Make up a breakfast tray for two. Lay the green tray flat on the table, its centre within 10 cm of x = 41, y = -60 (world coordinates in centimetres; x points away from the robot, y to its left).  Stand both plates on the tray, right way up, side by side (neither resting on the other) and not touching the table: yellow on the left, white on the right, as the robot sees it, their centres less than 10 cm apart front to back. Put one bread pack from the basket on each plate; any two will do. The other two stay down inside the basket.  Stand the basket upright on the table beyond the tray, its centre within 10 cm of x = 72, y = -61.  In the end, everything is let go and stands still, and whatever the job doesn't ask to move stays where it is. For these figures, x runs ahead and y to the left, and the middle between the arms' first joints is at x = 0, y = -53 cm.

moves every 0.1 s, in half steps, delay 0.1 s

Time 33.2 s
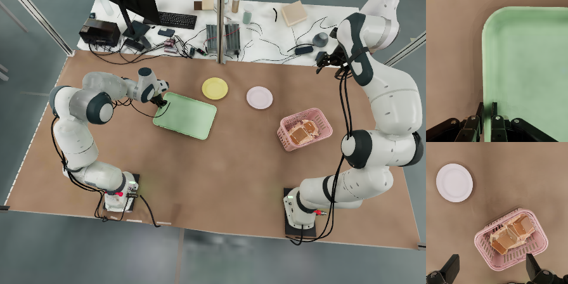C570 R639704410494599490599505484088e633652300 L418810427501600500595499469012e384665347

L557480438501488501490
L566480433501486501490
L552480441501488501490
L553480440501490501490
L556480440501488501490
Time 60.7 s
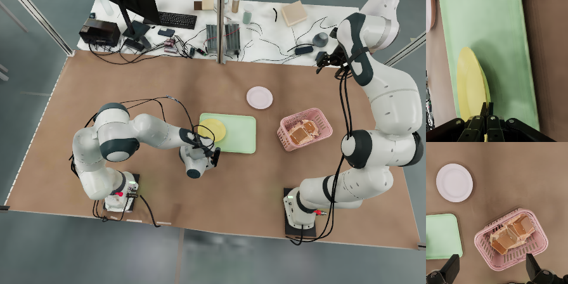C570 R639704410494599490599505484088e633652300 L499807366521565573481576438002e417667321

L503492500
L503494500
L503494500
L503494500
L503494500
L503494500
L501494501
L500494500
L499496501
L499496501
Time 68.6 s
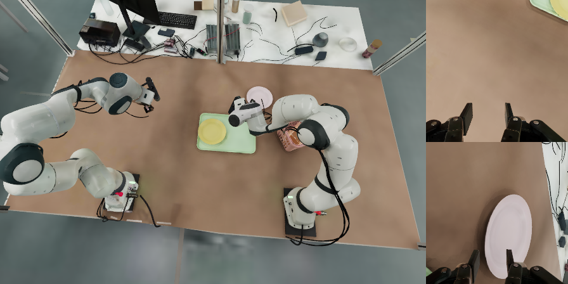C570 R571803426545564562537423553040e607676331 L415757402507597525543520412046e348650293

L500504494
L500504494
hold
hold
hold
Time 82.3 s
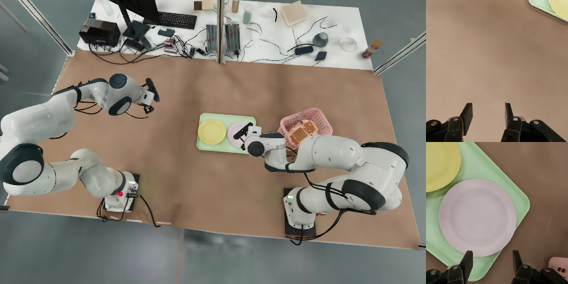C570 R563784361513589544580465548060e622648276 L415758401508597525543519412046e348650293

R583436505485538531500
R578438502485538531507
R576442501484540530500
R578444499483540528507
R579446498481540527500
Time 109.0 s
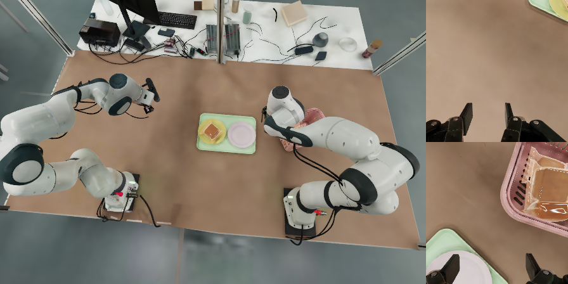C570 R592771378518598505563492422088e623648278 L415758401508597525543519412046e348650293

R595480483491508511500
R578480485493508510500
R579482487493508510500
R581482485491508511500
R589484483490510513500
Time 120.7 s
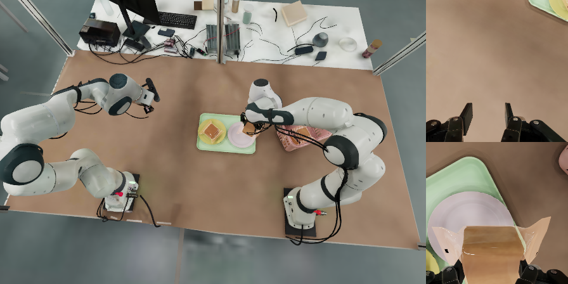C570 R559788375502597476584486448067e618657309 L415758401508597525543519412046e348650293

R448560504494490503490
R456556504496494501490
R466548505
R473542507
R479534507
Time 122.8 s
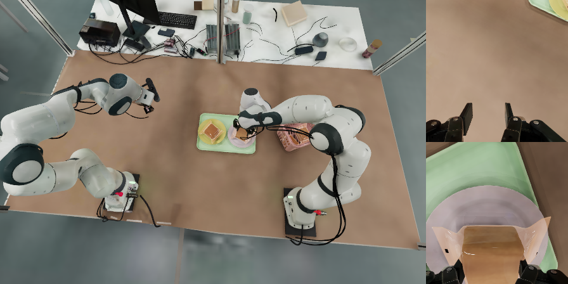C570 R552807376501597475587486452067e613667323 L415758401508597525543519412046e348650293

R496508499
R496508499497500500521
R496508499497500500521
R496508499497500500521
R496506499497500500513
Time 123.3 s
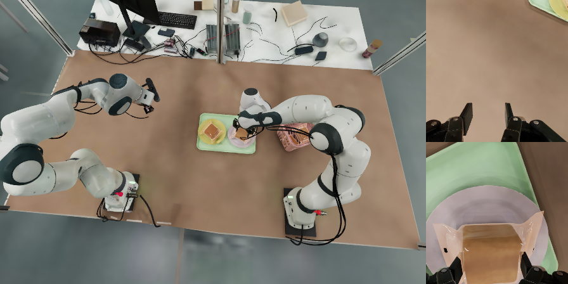C570 R552808376501597474587486452088e613667323 L415758401508597525543519412046e348650293

R496500501
R496496501
R497492500
R497492500
R499490499
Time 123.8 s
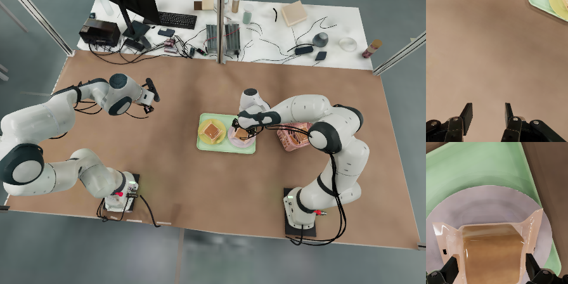C570 R551809376501596473587486452088e613668324 L415758401508597525543519412046e348650293

R500492500
R500492500
R500444506
R498396510
R524358502503506497500
R551332486507516496500
R550364474506516497500
R581378457507520496500
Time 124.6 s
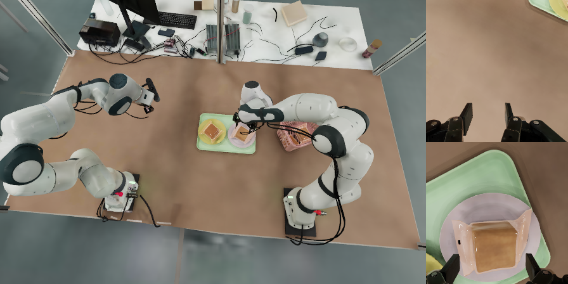C570 R553792381502597477584486448088e615662316 L415758401508597525543519412046e348650293

R604394443507524496500
R615410438506526497500
R618418441506526497500
R612426440507524499500
R584444446506518500500
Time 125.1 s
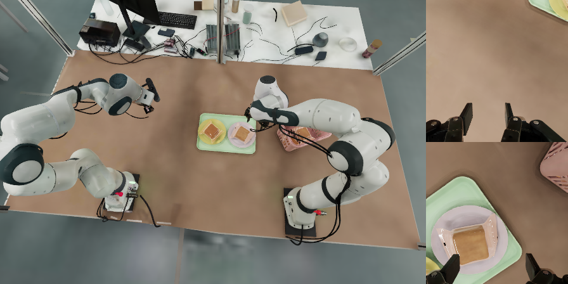C570 R570778377502598482576486436088e620653299 L415758401508597525543519412046e348650293

R580450444504516501495
R583452444504516501495
R593452446504518501500
R578458451503514503500
R581458449504516501495
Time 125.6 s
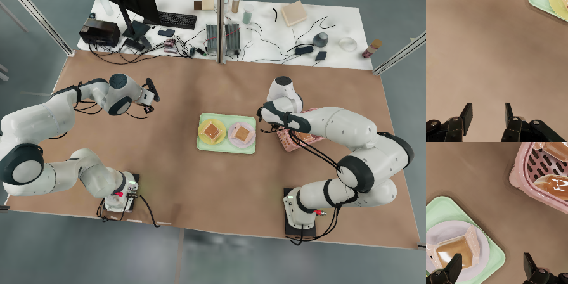C570 R584772374503599485568487428083e623649285 L415758401508597525543519412046e348650293

R583458447506516503495
R591458444506516503495
R576462449504514504500
R578464446506514506494
R581466446506514506495
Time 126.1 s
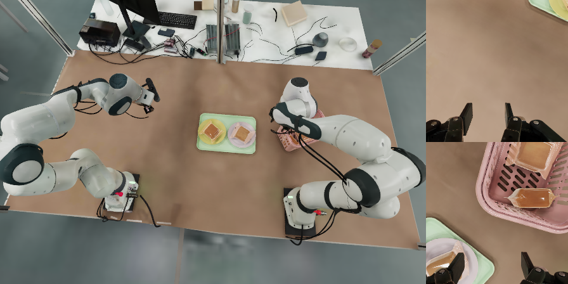C570 R598767371503599488560489421077e625648274 L415758401508597525543519412046e348650293

R591466444507514504495
R574472450506510506500
R576474449507510504495
R580476447507512504495
R590476446507514504495
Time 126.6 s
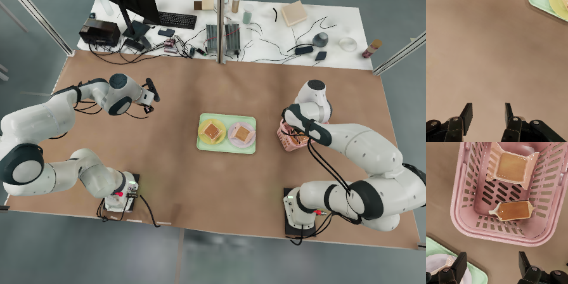C570 R611764367502600491553491416070e626648264 L415758401508597525543519412046e348650293

R576480451507510504500
R580482450506510503489
R583486450507512501489
R594488447508512500490
R578490451508508500500
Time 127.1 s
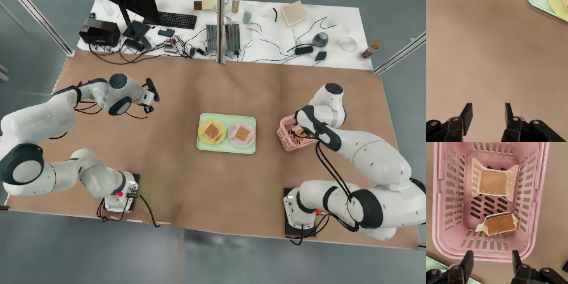C570 R627762363501600494542494410056e626650255 L415758401508597525543519412046e348650293

R580496453508508500500
R583502453510510502500
R587506454511512500500
R574506458511508500500
R558516462508504500500
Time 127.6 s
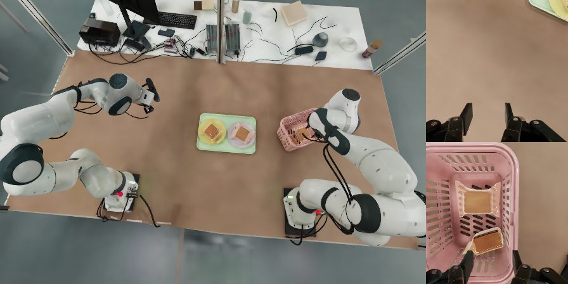C570 R640763359500600497534497406056e625651251 L415758401508597525543519412046e348650293

R543522467507498499500
R534526469506496500500
R529526472504496499500
R526522475503496500500
R523520478
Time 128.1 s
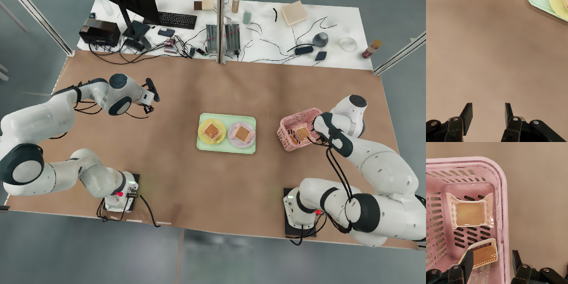C570 R647767357500600499532499405056e625652249 L415758401508597525543519412046e348650293

R521518479503494500500
R521518482503494500500
R521520482
R520520483
R517516483
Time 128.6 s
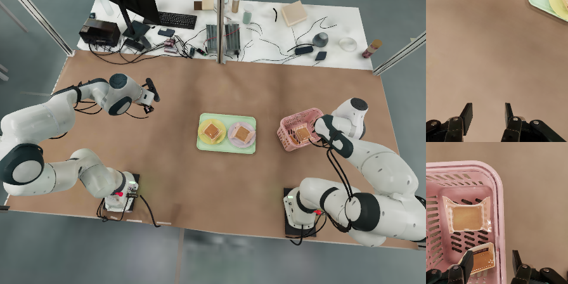C570 R650769356501600500532500405056e625652250 L415758401508597525543519412046e348650293

R513512485
R509510486
R509508486
R509508486
R509508486
R509506486
R509506486
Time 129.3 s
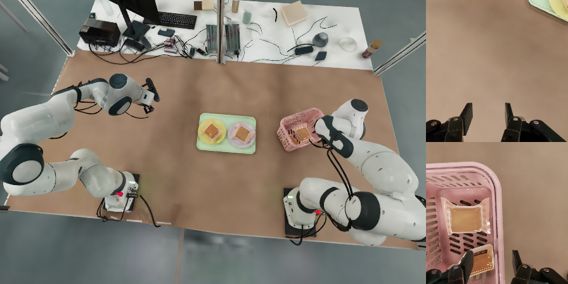C570 R651770355500600500532500405056e625651250 L415758401508597525543519412046e348650293

R507506487
R504504490
R503502492
R503502492
R503502492
R503502492
R503502492
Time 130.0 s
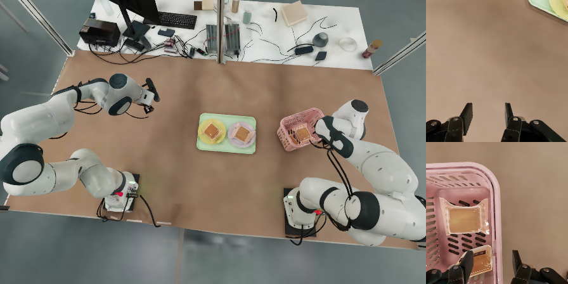C570 R651771355500600500533499406056e624651250 L415758401508597525543519412046e348650293

R503502492
R501500493
R499498496
R497496497
R496494499
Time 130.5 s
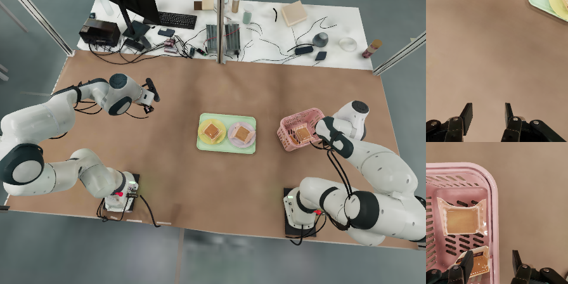C570 R652772354500600499534499406056e624651250 L415758401508597525543519412046e348650293

R496494499
R496494499
R496494499
R496494499
R496496499
R496496499
R496498499
R496500499
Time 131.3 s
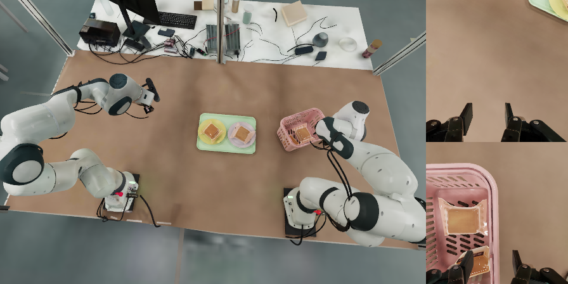C570 R652771354501600500534500406056e624652249 L415758401508597525543519412046e348650293

R494520500
R492540500
R492538500
R493546501
R496548504
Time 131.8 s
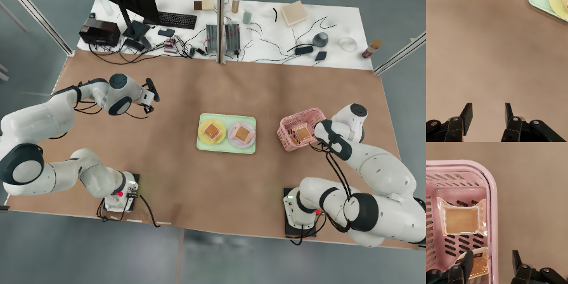C570 R652774353501600502534501406056e624652249 L415758401508597525543519412046e348650293

R496550507
R497542508494502503500
R496540510494502503500
R497538511494502503500
R497538511496502504500
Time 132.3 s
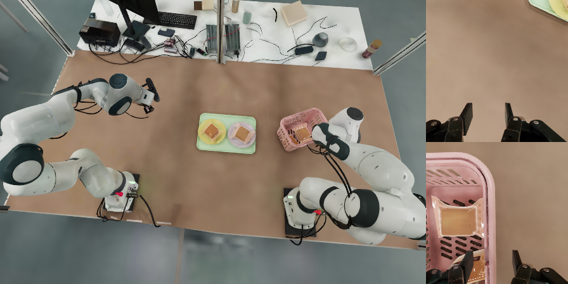C570 R651779353502600502535501406056e625651252 L415758401508597525543519412046e348650293

R497538508496504504500
R497538508496504504500
R497536508494502503500
R497532508494502503500
R497526508494502503460
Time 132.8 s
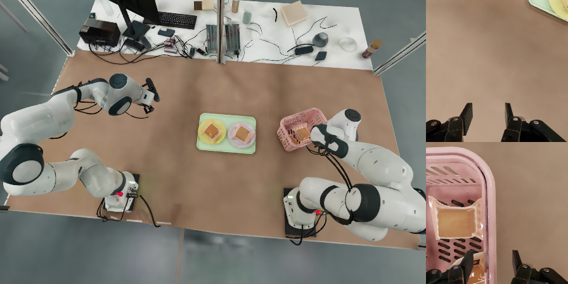C570 R651783353501600502534501406056e625650255 L415758401508597525543519412046e348650293

R497522508494502503460
R497518508496502504460
R497516508497502503464
R497516508497502503481
R497516508497502503483
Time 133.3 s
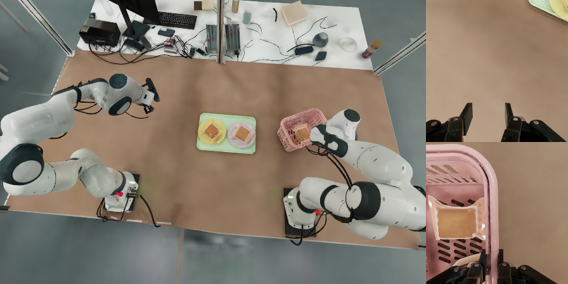C570 R651784353501600502534501406017e626650257 L415758401508597525543519412046e348650293

R497516508497502503483
R497516508497502503483
R497516508
R497516508
R499516507
R497516506
R497516506
R497516506
R497516506
R497516506
R497516506
R497516506
R497516506
R499516504
R490492510
R483468517
R459462532494504503490
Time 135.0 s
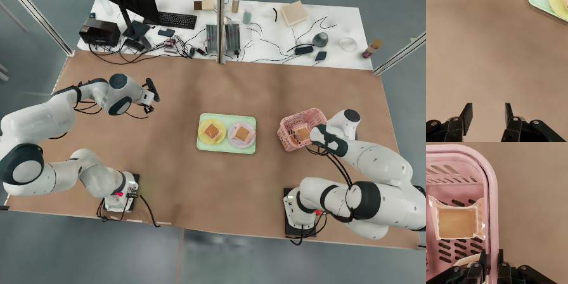C570 R651784353501600502534502406017e626650257 L415758401508597525543519412046e348650293

R439456549496506501490
R421456563496508501490
R430464557499506501490
R426472559497508503490
R423478561496512504490
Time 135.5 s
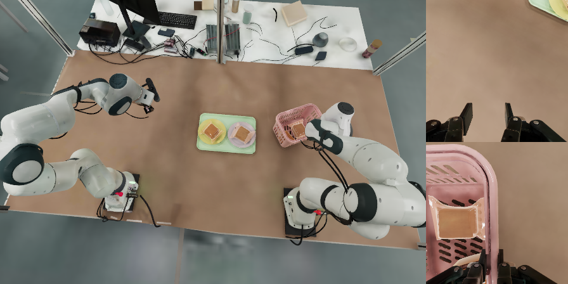C570 R642779360501600502533502406017e624649258 L415758401508597525543519412046e348650293

R414480567494514503490
R426482559494512503490
R423484561494512503490
R421486563494512503490
R413484568496514504490
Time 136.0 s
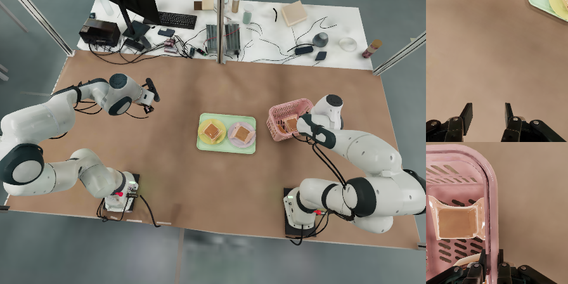C570 R631777368501600502528501404017e624648264 L415758401508597525543519412046e348650293

R423484559496512504490
R420486558496512504490
R417486561494512503490
R412484567496514501490
R424486557496512501490
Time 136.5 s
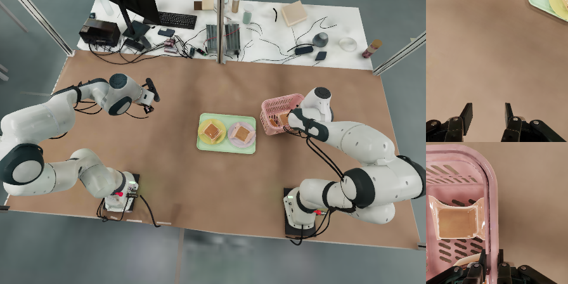C570 R617776378501600502522502403017e624648274 L415758401508597525543519412046e348650293

R423486559496512501490
R424488560494512500490
R417486567496512499490
R431488559496510499490
R431490561497510497490
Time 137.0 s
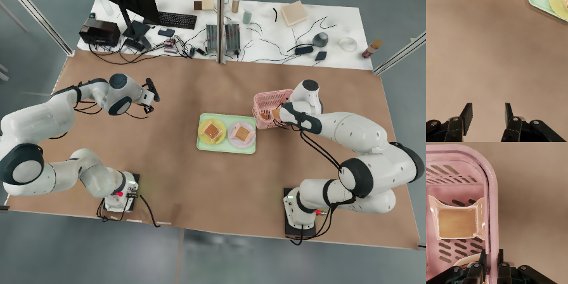C570 R603775387498600502517502401017e624649284 L415758401508597525543519412046e348650293

R430490563496510496490
R424490568496512496490
R434490559496510496490
R431492561496510496490
R430492566497510494490
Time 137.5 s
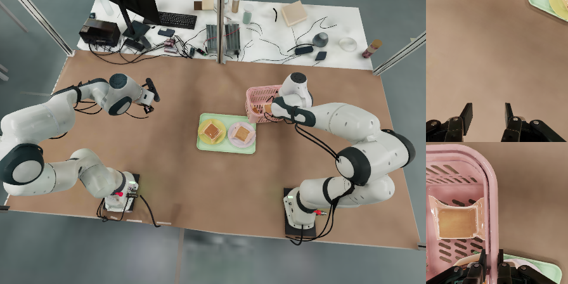C570 R592775395498600501512501401017e624651294 L415758401508597525543519412046e348650293

R423492570497512494490
R434492561497510494490
R431494561497510494490
R431496564497512494490
R424494571499514493490
